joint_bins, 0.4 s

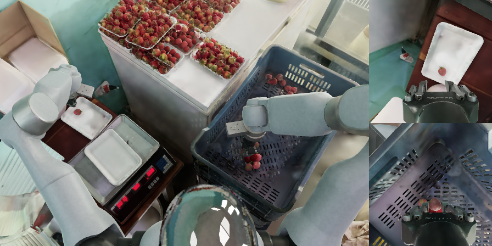R joints -109 -71 52 116 71 -24 -31, 365 -180 217, 0 -1 -100, 99 13 0, 29. L joints 137 55 -41 -61 -36 -2 35, 639 513 153, 29 23 -93, -94 24 -23, 43. Camera -30 22 1277, 44 2 -90, 0 -100 -2

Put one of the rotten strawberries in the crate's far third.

122 129 117 102 112 143 114 68 107 127 123 99 115 146 136 126
